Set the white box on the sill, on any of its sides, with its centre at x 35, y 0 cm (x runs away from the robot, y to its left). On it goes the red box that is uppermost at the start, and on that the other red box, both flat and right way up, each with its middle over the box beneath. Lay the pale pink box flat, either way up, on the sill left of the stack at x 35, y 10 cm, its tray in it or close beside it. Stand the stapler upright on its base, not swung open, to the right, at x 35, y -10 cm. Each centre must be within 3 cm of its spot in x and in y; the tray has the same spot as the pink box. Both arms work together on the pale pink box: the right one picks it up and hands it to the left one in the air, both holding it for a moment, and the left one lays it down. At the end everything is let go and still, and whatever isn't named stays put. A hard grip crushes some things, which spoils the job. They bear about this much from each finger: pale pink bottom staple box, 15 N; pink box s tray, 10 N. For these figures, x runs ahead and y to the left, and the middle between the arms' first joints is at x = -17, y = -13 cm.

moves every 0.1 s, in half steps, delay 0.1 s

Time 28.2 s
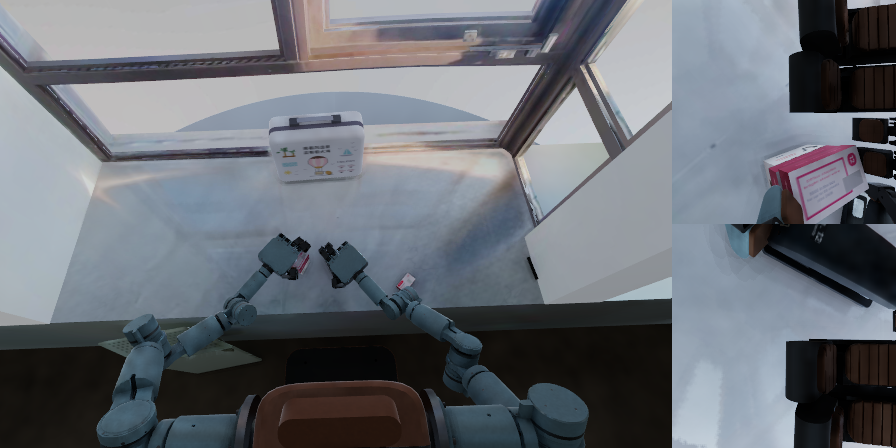C564 R499804356519598509528503404116e581743278 L459794359496600506527495596062e379739273

R501496496500500500537 L499494496500500500528
R501496496500500500516 L499496496500500500512
R503498497
R509488496 L499490498
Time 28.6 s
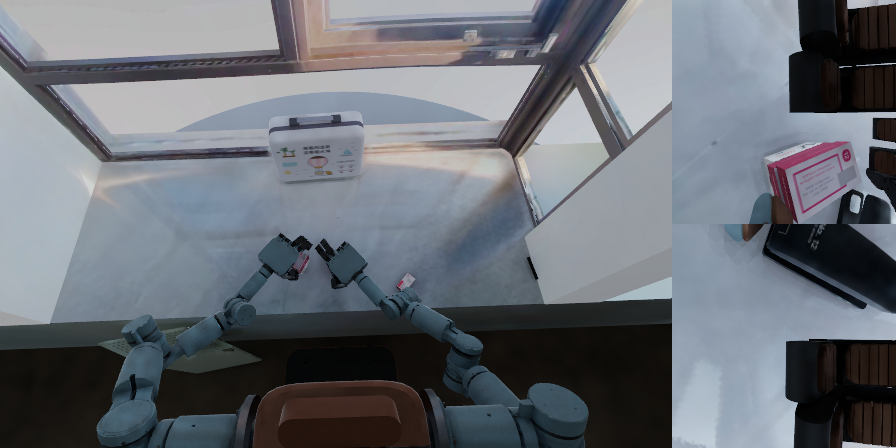C564 R498803355519598509529504404142e583743277 L459793359496600506527495596086e379739273

R518480497499498502500 L501478498
R543472495499496504500 L504456495
R568466496499496502500 L507440490
R593480495498492506479 L529444464
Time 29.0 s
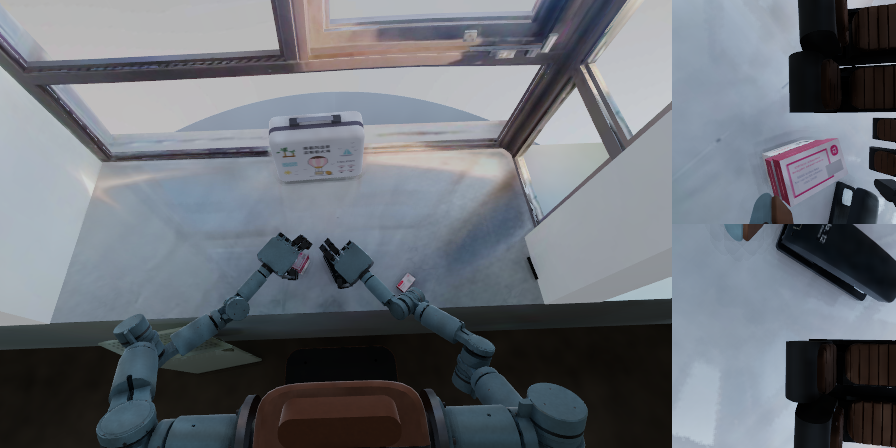C564 R505798354518598510531504405142e593745277 L460787357496600506527496596086e375736274

R608494491499486510479 L548454441
R623504497503486503480 L550466439
R621504496503488503486 L544474448
R619506496503490505481 L529482464
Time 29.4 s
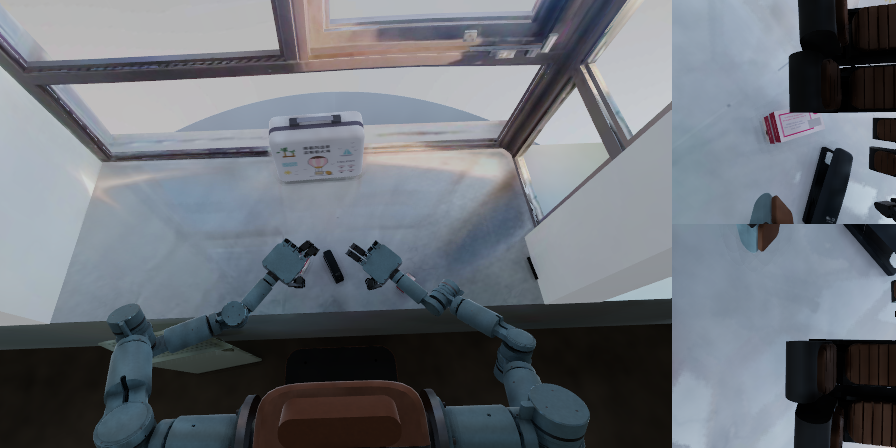C564 R526796352509599509539505408107e617739280 L467779347496600506527496596086e373729278

R619508496503488503485 L519490476
R614506494501488502480 L509496490
R616506495503488505484
R605510496503490505486
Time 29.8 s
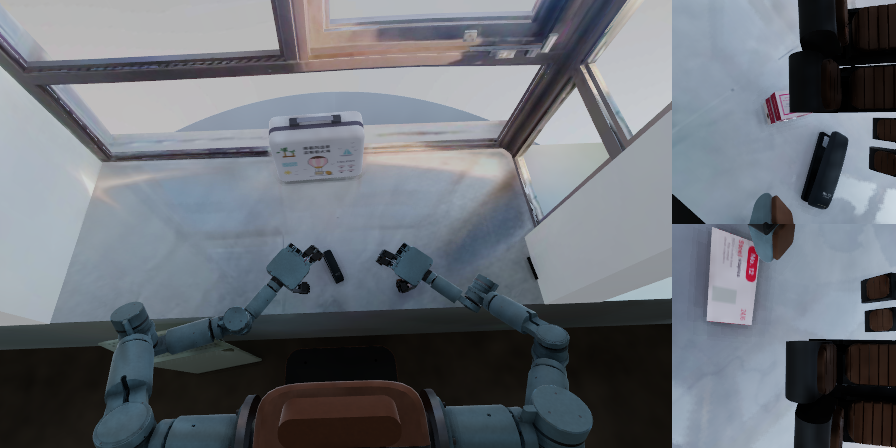C564 R550797349502599510547508412072e632730280 L471777343496600506527496596086e374729279

R594512497501492502490
R563516497
R537520500
R513512499
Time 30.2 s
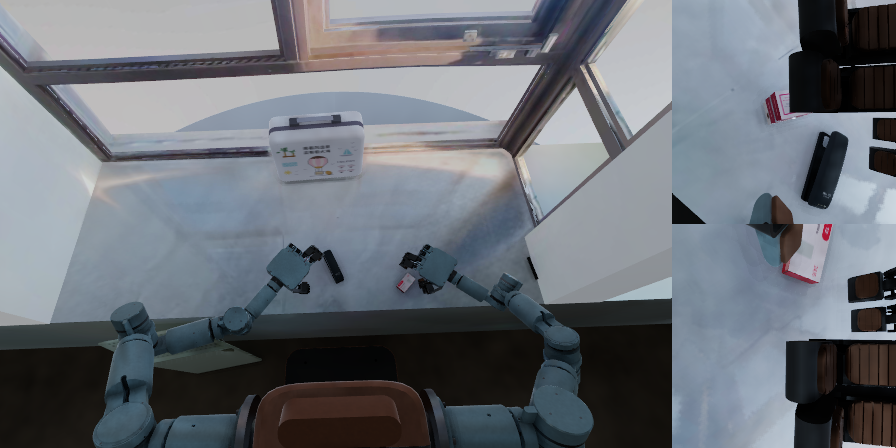C564 R567800349499599511551509415058e636728279 L471777343496600505527496596086e374729279

R502504501
hold
hold
hold
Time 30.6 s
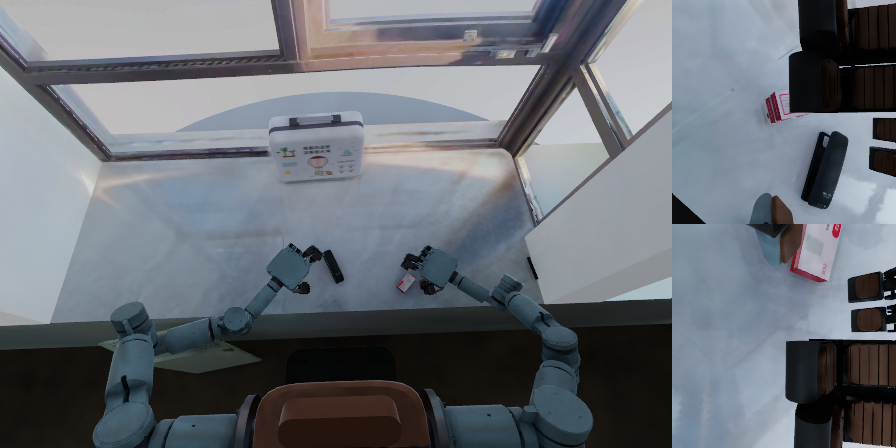C564 R568801349500599511551509415058e635728279 L471777343496600505527496596086e374729279

R488508497500498500500
R476516496500496500500
R480526497
R490530497
R496522501500500500494
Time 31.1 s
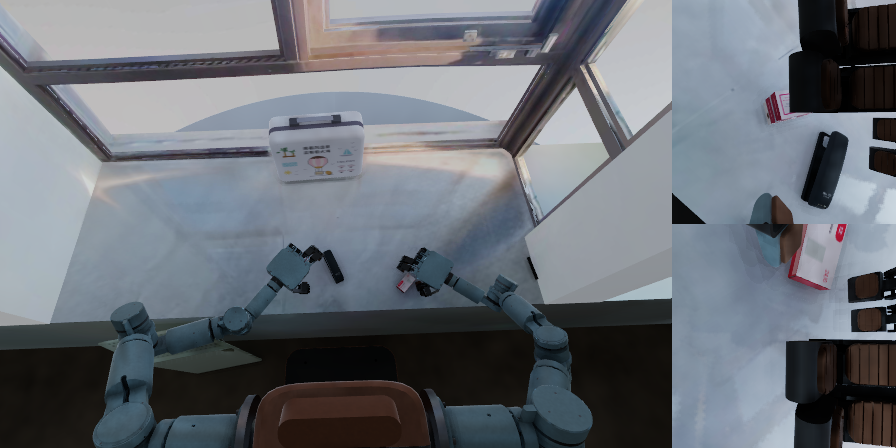C564 R564806348500599511553509416058e630731280 L471777343496600505527496596086e374729279

R495514505500500500494
R495508505502500501488
R495504503500500500488
R498502501500500500488
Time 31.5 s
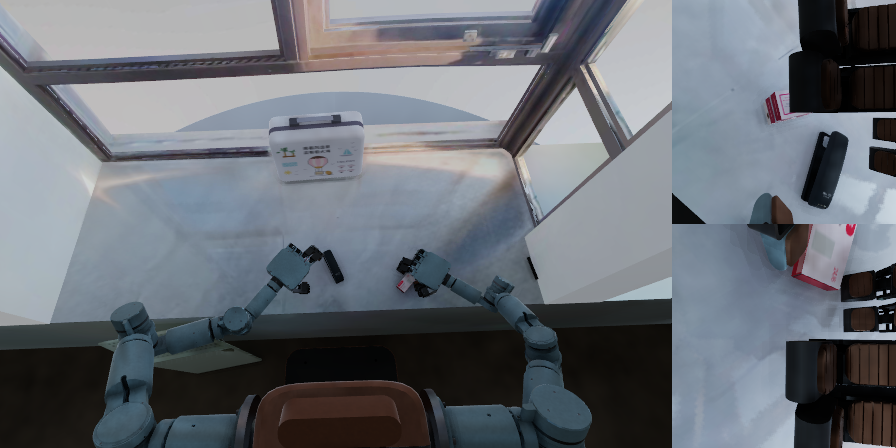C564 R563808348499599510553509416040e627734280 L471777343496600506527496596086e374729279

R499500502500500500492
R501484502
R500468500
R502462501
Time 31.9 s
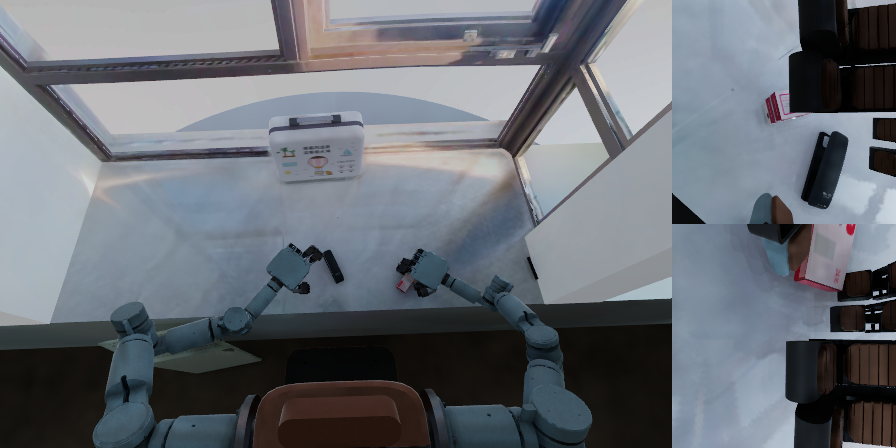C564 R563806348499600510553509416033e628732281 L471777343496600506527496596086e374729279

R502460501
R501476502
R501494502
hold
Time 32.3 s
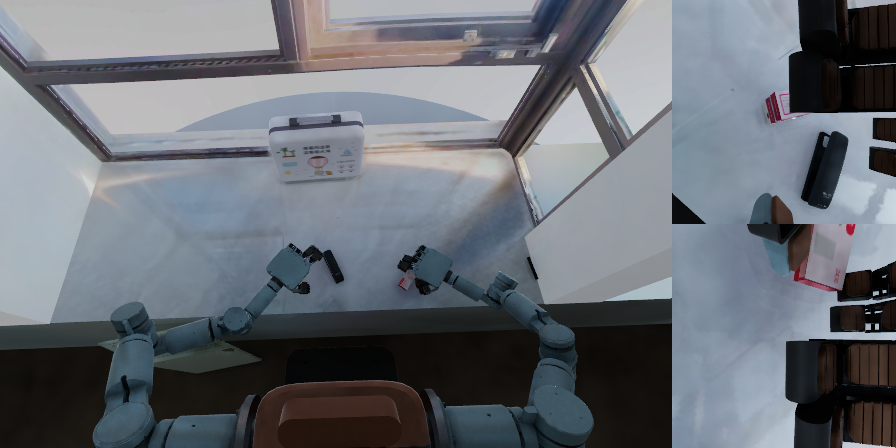C564 R563800349499599510553509416033e634728280 L471777343496600506527496596086e374729279

hold
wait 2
R492496498502502501500 L507502498500498494500
R487494496502506501500 L514506494499498487500
R465488490499516502500 L530516483499496475494
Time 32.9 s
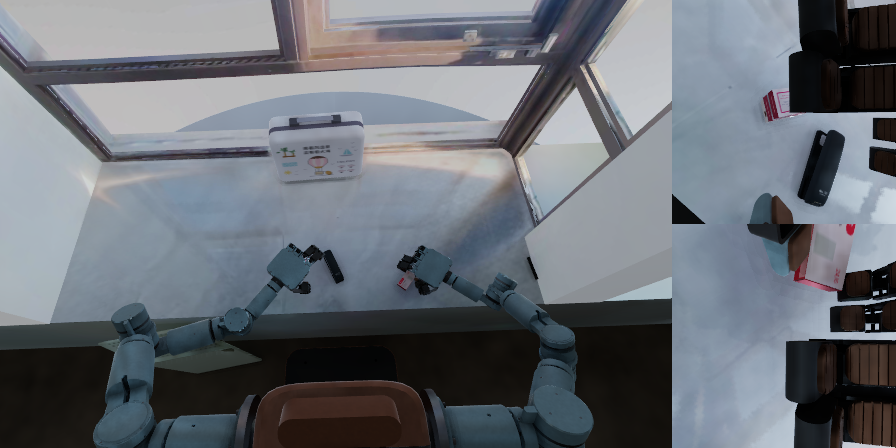C564 R562800348500599511552510415033e634729279 L472776342499600506526494596086e375732277

R448482486498524501500 L541520478498492462494
R424474475497534503500 L545526473497490460488
R408470472497540503500 L546526475496492462488
R403472467496536507500 L534520480497494474488
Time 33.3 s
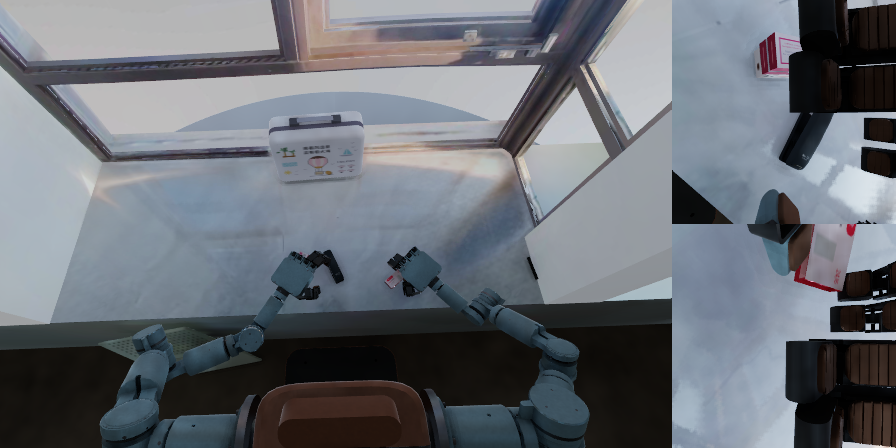C564 R551795347504599513532511406033e635736271 L481779338528596505519489598070e382746266

R437482474494524507500 L513512491500498492492
R436484476494524507500 L510506494500498494500
R454486487499522504500 L507504498
R432482477493528510500
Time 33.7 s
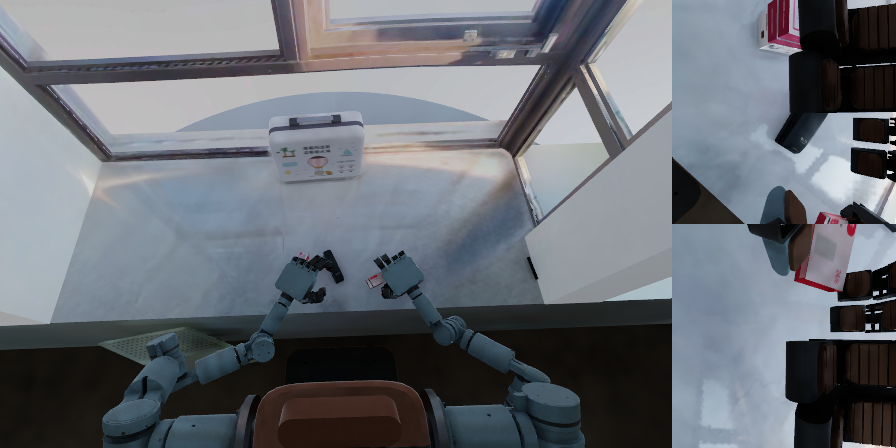C564 R537791343506599512512511401033e620752257 L485781337537593505515488598058e388750261

R413472478498540501500
R396470469496542507500
R396468469498542506500
R411472475499534504500
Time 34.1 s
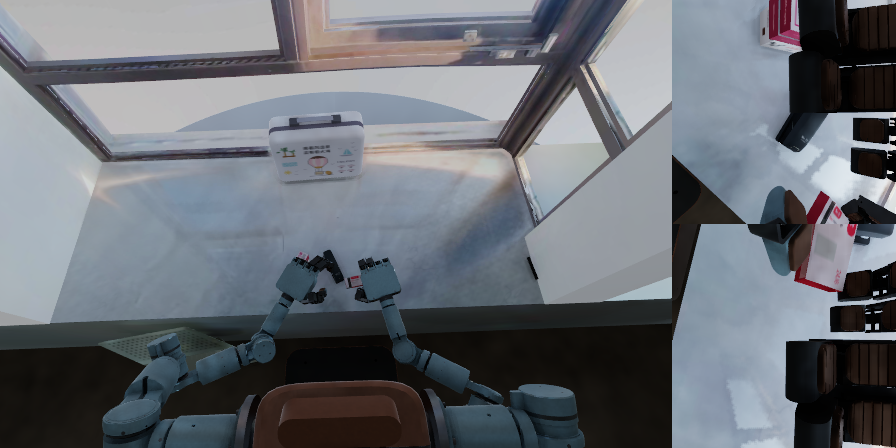C564 R521785339508599509482510402033e592759247 L485782336537593505515488598058e388750261

R427476480499526502500
R454484487500516500500
R471488494499508502500
R488496499e488492513
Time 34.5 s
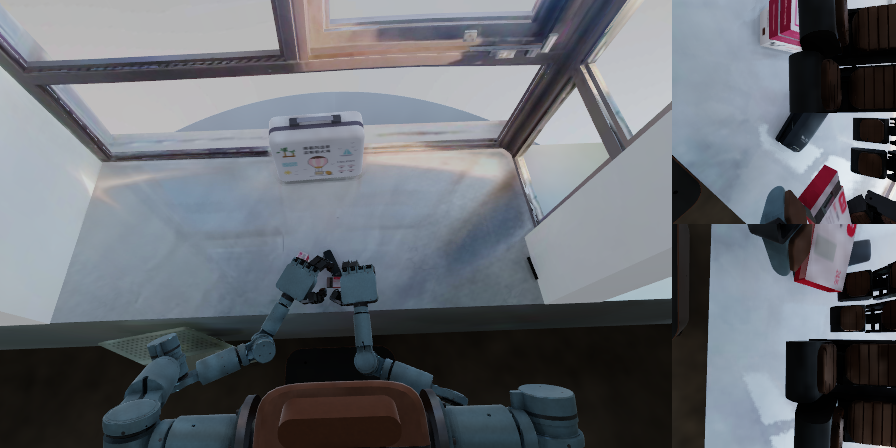C564 R508781335509599507465510407033e570754246 L485782336537593505515488598058e388750261

R496498499e501498513
hold
hold
hold
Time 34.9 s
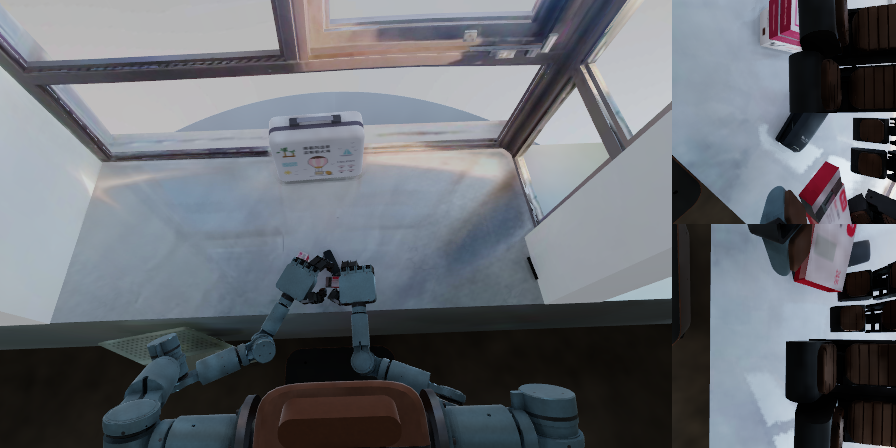C564 R507781335508599507464509407033e569753247 L485782337537593505515488598058e389751261

L509502498500502494500
L517502498501502490500
L530504498500502485500
L540506497500502479500
L534506497500502484500
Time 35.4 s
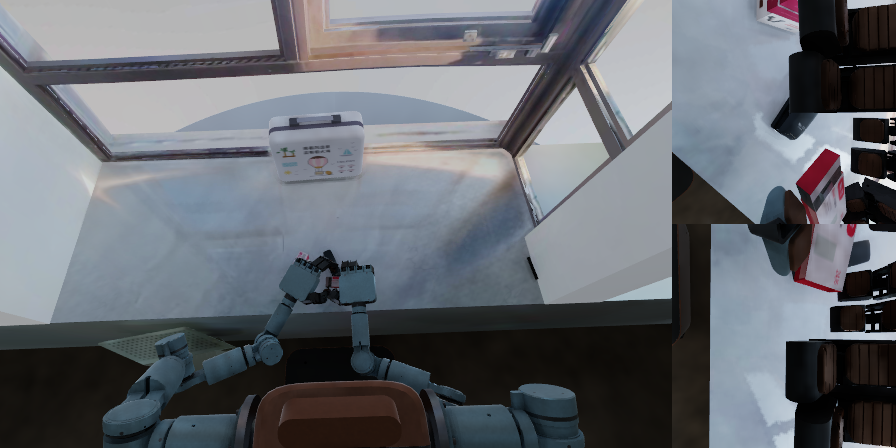C564 R507781335508599507464509407033e569753247 L490782336547588504515488598058e393751261

L525504499501502490500
L511502505501500496494
L502502507500500500494
L500500506500500500488
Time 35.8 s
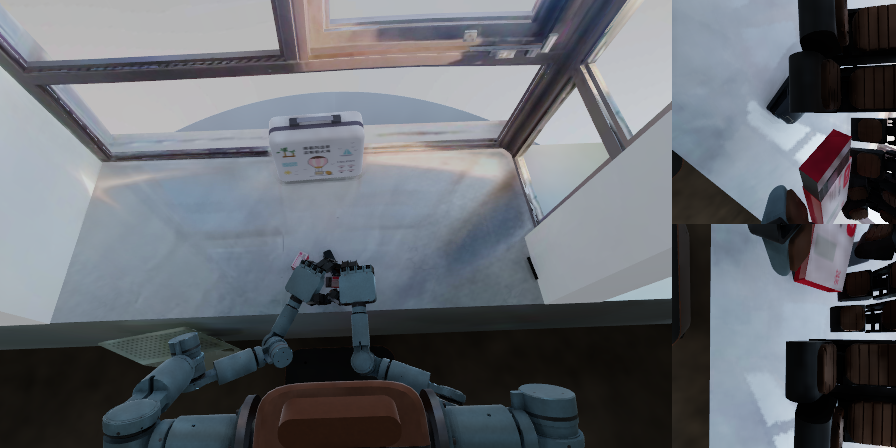C564 R507781335508599507464509407033e569753247 L494784336553585503515487598051e399752262

L501498504500500500488
L501498502500500500491
L500500500500500500493
hold
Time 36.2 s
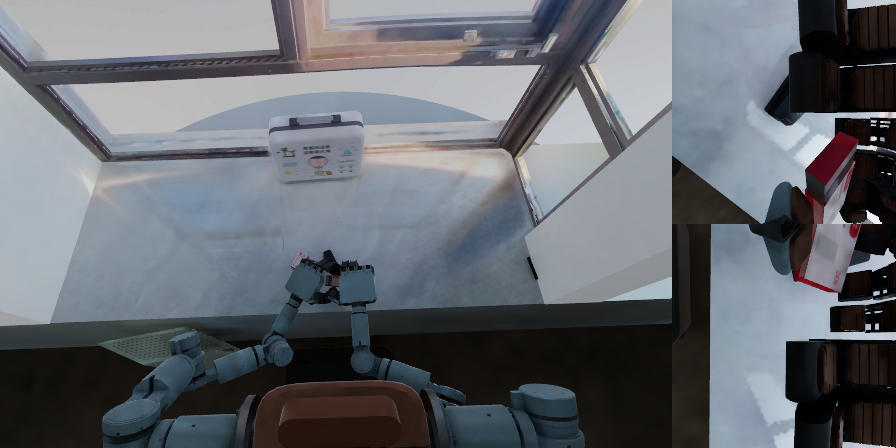C564 R507781335508599507464509407033e569753247 L494783337553585503515487598035e400751262

hold
hold
hold
R501498498500500500523
R501498498500500500523 L500498500
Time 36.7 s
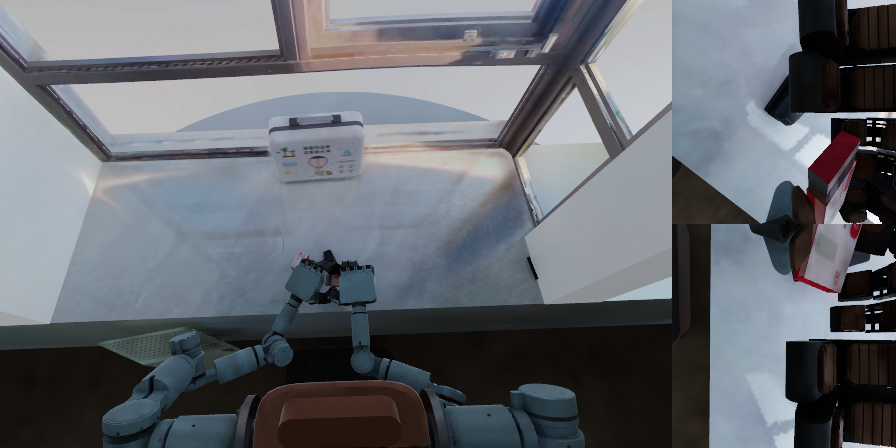C564 R507781335508599507464509407041e569753247 L494783337553585503515487598033e400751262

R501500498500500500509 L500498500
R501500498 L500500500
R516494496 L489498501500498500500
R529490493e532512503 L479498500500496500500
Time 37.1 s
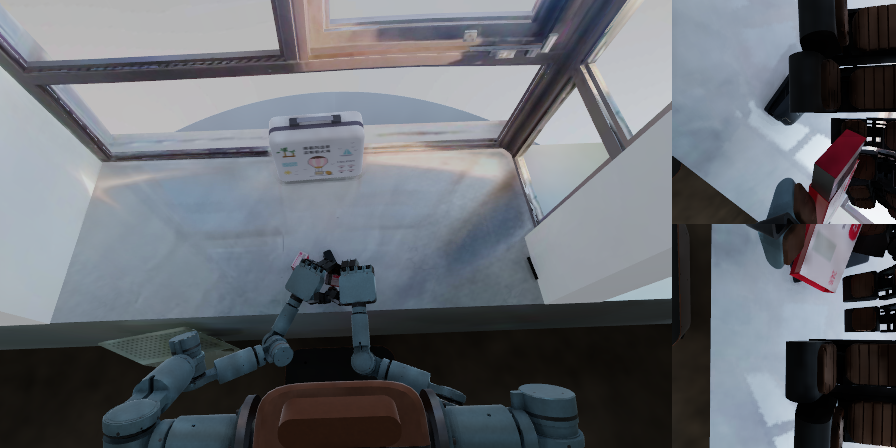C564 R507781335508599507464509407049e571754247 L494783337553585503515487598033e399751262

R556488486e558522493 L451496503500490500500
R578482480 L429490503500486500500
R588490475 L408488502500484500500
R587496472 L393486504500480500500
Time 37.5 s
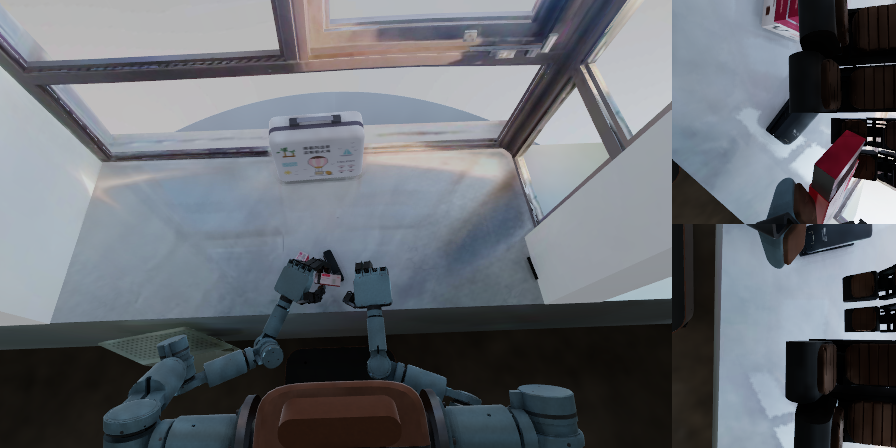C564 R520777331508599507464509407049e582758244 L482781337552585508507486599033e391752259

R564500478 L388492508500478500500
R541500486 L389496513501478498500
R518498495 L394510525499484502500
R505500497 L397520536499490504500
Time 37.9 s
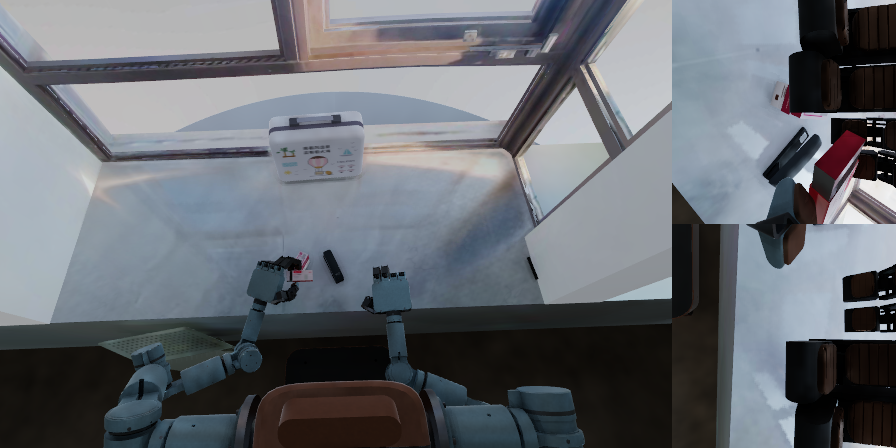C564 R532777328508599507464509407050e592760238 L459780340551585516492486599033e378750255

L404532548498496506500
L412542557498498506500
L421552561500498508500
L427558561499500510500
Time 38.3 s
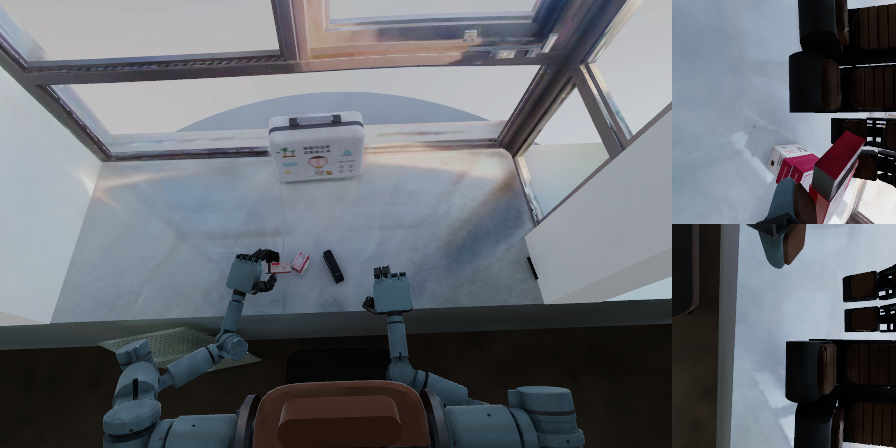C564 R532777328508599507464509407050e593760238 L436789352547587517489487599033e374747258

L459568543497500518500
L486576527495498526500
L503560511496498515500
L503542505500500508500
